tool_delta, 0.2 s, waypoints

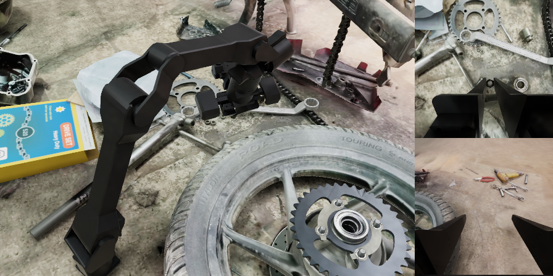R 619 421 103, 46 66 60, 79 2 -62, 86. L 57 578 654, -12 93 36, 95 -1 33, 11. Camera 695, 0 71 70, 100 1 0

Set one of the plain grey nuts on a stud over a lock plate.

R500500500500500500500 L426502420478500555495
